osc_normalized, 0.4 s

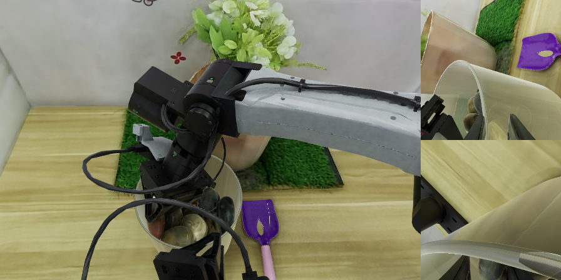R 158 158 114, -31 42 -85, 47 -71 -53, 30. L 90 70 142, 79 -45 -43, -56 -23 -80, 19. Camera -38 96 557, 61 -5 -79, -5 -100 3

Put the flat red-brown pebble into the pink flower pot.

[-0.003, 0.001, -0.017, 0.000, 0.000, 0.000, 0.46, 0.000, 0.000, 0.000, 0.000, 0.000, 0.000, 0.70]
